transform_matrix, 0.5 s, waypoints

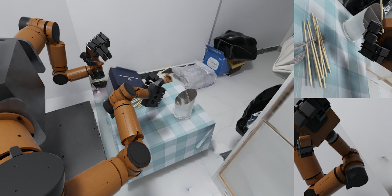R 548 23 193, -15 98 9, -20 -12 97, 9, tips -96 -83 139, -80 -91 137, -54 -103 134, -37 -90 43, -19 -109 35. L 340 167 306, 29 -82 -50, 58 -27 77, 31, tips -96 79 144, -91 108 146, -67 125 146, -37 91 43, -19 109 35. Camera 223 -673 794, 30 65 -70, 91 -42 0
right matrix: -0.968 -0.200 -0.154 0.548 -0.133 -0.116 0.984 0.023 -0.214 0.973 0.086 0.193; gripper: 0.009; thumb: -0.096 -0.083 0.139; index: -0.080 -0.091 0.137; middle: -0.054 -0.103 0.134; ring: -0.037 -0.090 0.043; little: -0.019 -0.109 0.035
left matrix: 0.762 0.580 0.287 0.340 0.512 -0.268 -0.816 0.167 -0.396 0.769 -0.501 0.306; gripper: 0.031; thumb: -0.096 0.079 0.144; index: -0.091 0.108 0.146; middle: -0.067 0.125 0.146; ring: -0.037 0.091 0.043; little: -0.019 0.109 0.035

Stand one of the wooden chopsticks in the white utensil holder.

right matrix: -0.963 0.013 0.268 0.609 0.200 -0.632 0.749 -0.032 0.179 0.775 0.606 0.281; thumb: -0.096 -0.084 0.139; middle: -0.054 -0.104 0.134
left matrix: 0.762 0.580 0.288 0.340 0.512 -0.268 -0.816 0.167 -0.396 0.769 -0.501 0.306; gripper: 0.030; thumb: -0.095 0.079 0.144; ring: -0.037 0.091 0.042
